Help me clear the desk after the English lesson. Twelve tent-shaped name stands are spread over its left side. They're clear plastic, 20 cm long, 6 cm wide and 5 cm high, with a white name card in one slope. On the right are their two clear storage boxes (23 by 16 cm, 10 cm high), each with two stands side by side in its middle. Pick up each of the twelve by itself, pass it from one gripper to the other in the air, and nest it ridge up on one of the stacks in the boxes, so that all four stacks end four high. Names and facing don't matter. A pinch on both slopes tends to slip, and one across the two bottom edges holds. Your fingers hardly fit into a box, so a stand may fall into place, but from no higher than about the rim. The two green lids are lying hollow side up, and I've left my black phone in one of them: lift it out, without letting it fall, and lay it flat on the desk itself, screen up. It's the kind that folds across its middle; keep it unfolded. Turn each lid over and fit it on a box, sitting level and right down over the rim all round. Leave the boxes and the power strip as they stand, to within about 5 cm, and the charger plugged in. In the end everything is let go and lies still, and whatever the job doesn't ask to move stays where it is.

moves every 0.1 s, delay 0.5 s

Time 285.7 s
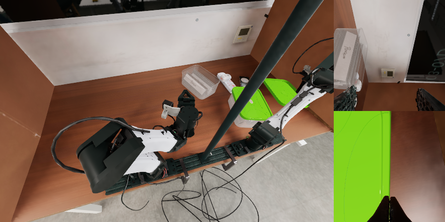C553 R689641391494596527600507496001 L520613359506502600500400502055

R453473510506500497500 L498503503
R464470512507500495500 L497501502
R465469512508501495500 L497502502
R463472511508502495500 L498502502
R455474510507501496500 L498503503500499500500
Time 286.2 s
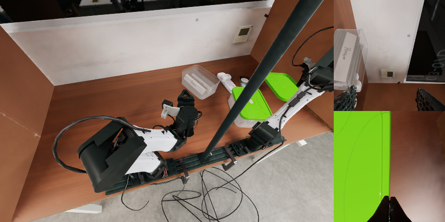C553 R680630392496596527600504498001 L519614360506502600500400502055

R464473510508501496500 L499503502
R465473510508502496500 L498504502
R463475510508502497500 L497503502
R455476511507501497500 L497504503500499501500
R464475510508501497500 L498503502
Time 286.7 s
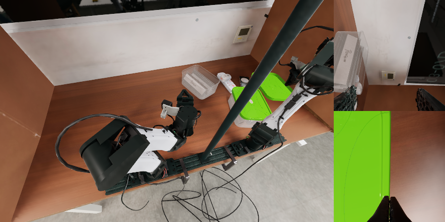C553 R664630394496596527600504500001 L518614361504502600499400502055

R465476510508502497500 L498504503
R463477509508503497500 L498503503
R455478510508502498500 L498504503500499501500
R465477509508502498500 L498503502
R466477508508503498500 L498504503
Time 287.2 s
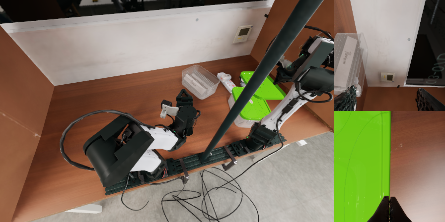C553 R649629396496596526600503502001 L518615361503502600499400502055

R463479508508503498500 L497503503
R455479509508502499500 L497504504500499502500
R465478508509503499500 L498503502
R466478508509503500500 L498504503
R463479508509503500500 L497504503
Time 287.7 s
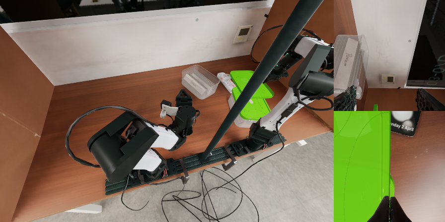C553 R634628398498597526600502503001 L517616363502502600499400502055

R455479509509502500500 L497505504499499502500
R464479507509503500500 L498504503
R465479507508504501500 L498503503
R463479507508504501500 L497502504500499501500
R456479508509503501500 L497503504
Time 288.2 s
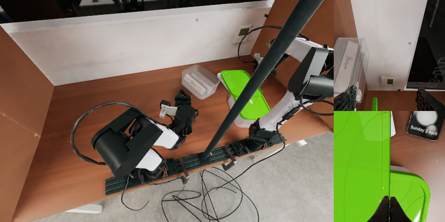C553 R620629400499597526600500504001 L516617364500501600499400501055

R465479508509503502500 L498503504
R466479509509504502500 L499503504500499502500
R463479511509504502500 L498503504
R454479512509503502500 L497504504
R464479514509503503500 L498502503
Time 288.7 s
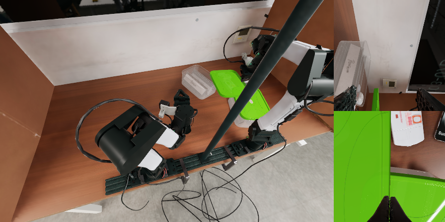C553 R604629401499597525600499506001 L514618365499502600499400502055

R464477515509504503500 L498503503500499502500
R460476516509504503500 L498503504
R452476516509502503500 L497504505
R462478513508503504500 L497503504
R463478511508503504500 L498503504
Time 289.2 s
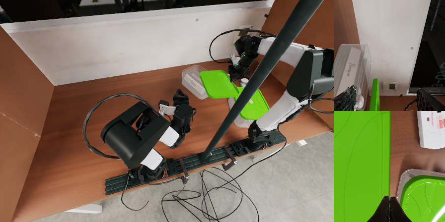C553 R589629401500597525600498508001 L513620367497502600500400502055

R460477511507503504500 L498503504500499502500
R452477512507502504500 L498504504
R461478510507503504500 L498503503
R461479510507503505500 L498502504
R458477510507503505500 L498502504501499501500
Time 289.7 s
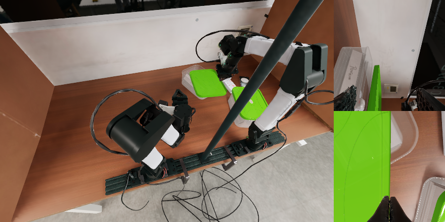C553 R575629404501596527600497508001 L512621368496502600500400502055

R451477511507502505500 L497503505
R460478508507502505500 L498503504
R461478508507503505500 L498502504500499502500
R458477509507503505500 L499502504
R452477510507502505500 L498503505
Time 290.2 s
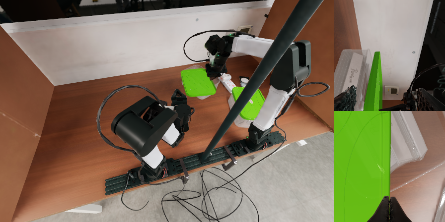C553 R560629406502596527600496508001 L511622369494502600500400502055

R459479507506502505500 L498502505
R464479507506502505500 L499501505500499501500
R469478507506502506500 L500500504
R470478507506502506500 L500499504
R473479505506501506500 L499498504
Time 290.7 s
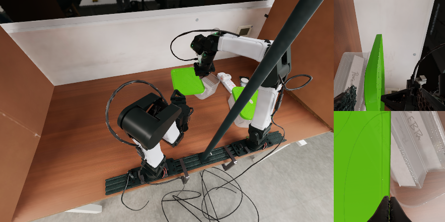C553 R545629408502596528599495509001 L510624370493502600500400502055

R475479504506501506500 L500498504
R478479503506501505500 L500498504
R480478503505501505500 L501497504
R481478503505501505500 L501497504
R481479503506501506500 L501497504501499501500
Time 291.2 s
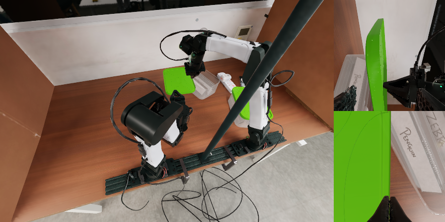C553 R534630410502596528599495509001 L509625371492502600501400503055

R481479503506501506500 L501497504
R483479502506501506500 L501496504
R486478503505501505500 L501495504
R489478502505501505500 L500496503
R489478502505501505500 L500499502
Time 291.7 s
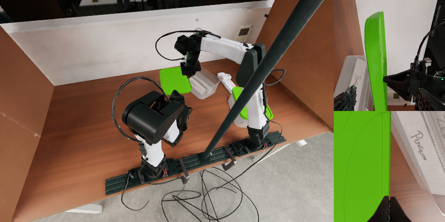C553 R529630410503596528599495509001 L509626372492503600501400503055

R490479502505501506500 L499500501
R489479502506501506500
R491482501505500505500
R494483501504500504500
R497485502503500503500
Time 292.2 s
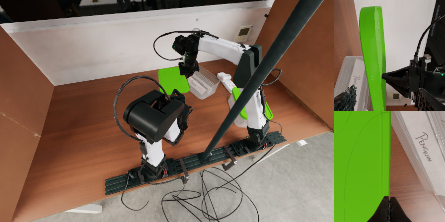C553 R527630411503596528599495509001 L509625373491502600502400502055

R499488502503501503500
R501493500
R502494499
R503496498
R503500498
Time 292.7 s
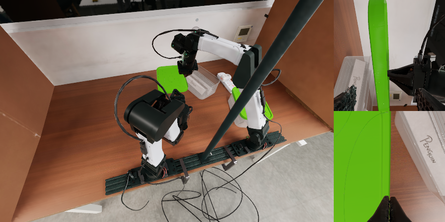C553 R525628411500595531600497508001 L509625373491502600502400502055

R502504498
R501505498
R501504499
R500503499
hold
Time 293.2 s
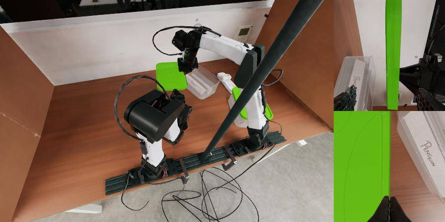C553 R524624412497594534600500508001 L509625373491502600502400502055

hold
hold
L499499507500502499500
L498499512500503498500
L500499515500504498500
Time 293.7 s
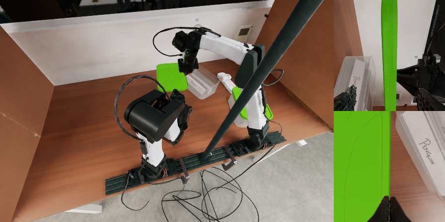C553 R525625411498594533600499508001 L509625373491502600502400502055

L505502510499505498500
L506503509499505499500
L506504508499504499500
L505504509499503499500
L504502509499503499500
L503501509499503499500
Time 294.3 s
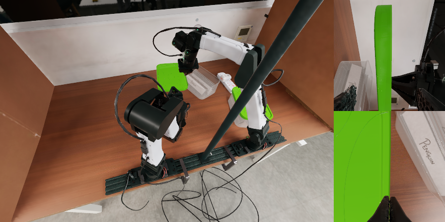C553 R525625411498594533600499508001 L507624376490500599501400500055

L504502508499503499500
L505504505499503499485
L504504502498503499485
L503503501499502499492
L503502500
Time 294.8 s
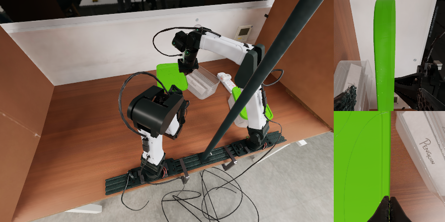C553 R525625411498594533600499508001 L507624380491500600500400500055

L504501500
L503501500
L503500500500502499486
L503500500500502499486
L502500500500501500493
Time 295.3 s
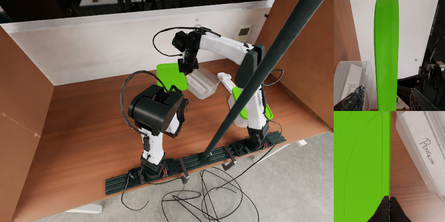C553 R525625411498594533600499508001 L507624382492501600501400501041

hold
hold
hold
L500500500500500500474
L500500500500500500474
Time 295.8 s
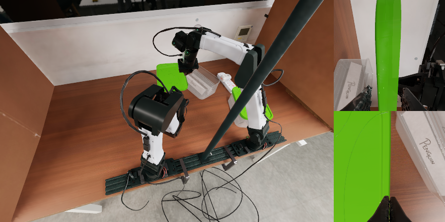C553 R525625411498594533600499508001 L508625382494501600500400501027

L500501499499500500486
L500501499499500500487
L500501499499500500487
hold
hold
hold
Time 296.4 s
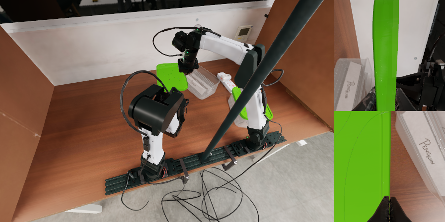C553 R525625411499594533600499508001 L508624382494501600499400501014

hold
hold
R500500500499499500524
R500500500499499500524
R500502500499499500514
R502505499 L499497500
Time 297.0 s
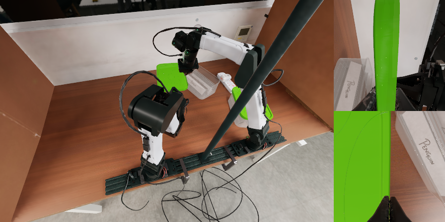C553 R525625411499594533600499508001 L508624382494502600499400501014

R502505498 L499497500
R502505499 L500497500
R502496499 L500498500
R502487499 L500498500
R502475504503500499520 L500498500
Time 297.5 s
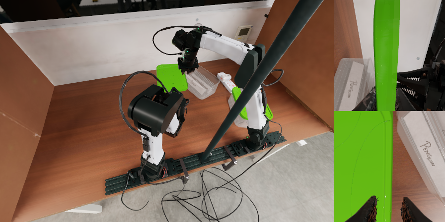C553 R524624411497594534600500508024 L508625382494503600500400503014

R502472508505500500520
R503474509506500500511
R504482509506500499500
R505488509506501498500 L500500500500500505490
R507491509506501497500 L500500500500500509490
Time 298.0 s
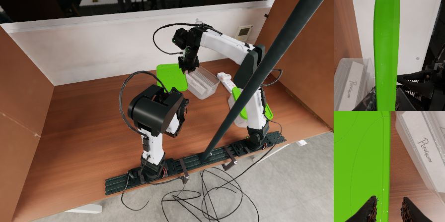C553 R525621410498594533600500508029 L508625382494503600500400503014

R508490509507501497500 L500501500499500511490
R508489508507501498500 L500503500498500511490
R507488508508501498500 L500503500498500511490
R509487506507501498500 L500503500498500510490
R510484505507501499500 L500503500498500510490
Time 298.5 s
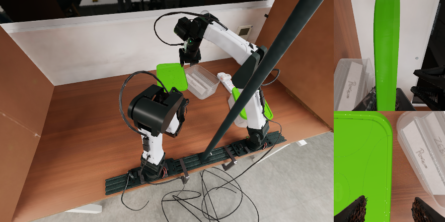C553 R525611412495592539600502509044 L508624382494501600501400502014

R510481505507501500500 L500503500498500509490
R509483503506500500500 L500503500497500529490
R509485502505501500500 L500503500495500549490
R509487501504501499500 L500503500494500565490
R509488501504501499500 L500503500494500573490
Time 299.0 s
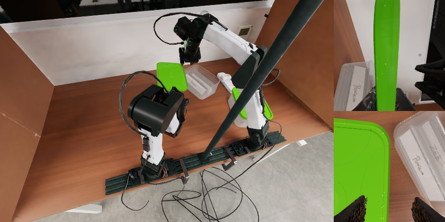C553 R525611415496590543600500509044 L508624382494501600514401502014

R509488501504501499500 L500503500493500577490
R509488501504501500500 L500503500493500578490
R507489501503501500500 L500503500493500579490
R505492501 L500503500493500580490
R503498502 L500503500493500580490
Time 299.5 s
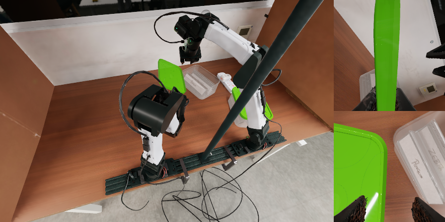C553 R525609415496589545600500509044 L509624382494501600556417504014

R502499501 L500503500493500580490
L500503500493500580490
L500503500493500580490
L500503500493500580490
L500503499493500580490
